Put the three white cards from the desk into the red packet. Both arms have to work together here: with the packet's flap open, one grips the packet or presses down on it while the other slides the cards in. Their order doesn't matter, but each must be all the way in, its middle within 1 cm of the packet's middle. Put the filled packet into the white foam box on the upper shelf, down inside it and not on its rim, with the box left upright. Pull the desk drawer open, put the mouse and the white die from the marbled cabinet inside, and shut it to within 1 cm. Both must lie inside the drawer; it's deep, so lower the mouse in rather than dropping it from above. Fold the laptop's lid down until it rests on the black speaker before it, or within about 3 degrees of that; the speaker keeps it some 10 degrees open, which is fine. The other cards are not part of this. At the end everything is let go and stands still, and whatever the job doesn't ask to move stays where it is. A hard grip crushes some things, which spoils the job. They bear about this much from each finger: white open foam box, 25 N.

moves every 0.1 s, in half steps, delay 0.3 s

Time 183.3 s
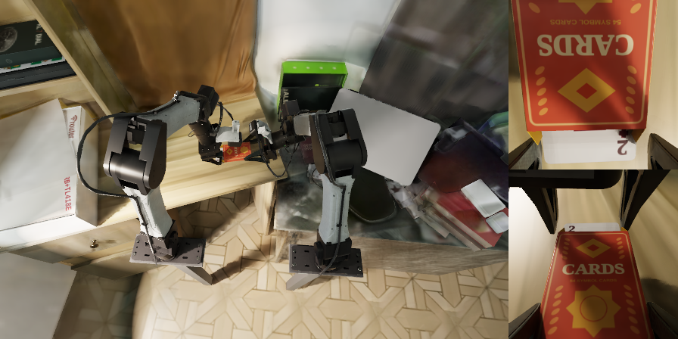C563 R493702371409540488489504599063 L473703367524597495511492401077

L471502502504502488500
L463506497505504485500
L463508490504506484495
L471502487505506485495
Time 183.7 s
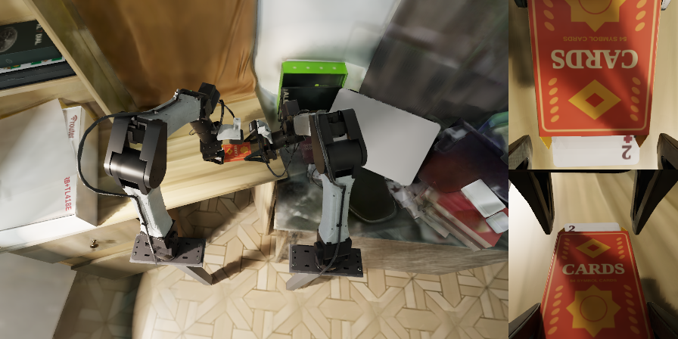C563 R493702371409540488489504599063 L472702369528596497512493401077

L478496490505506485500
L480494491508506486500
L480494491508504486500
L479496489508504486500
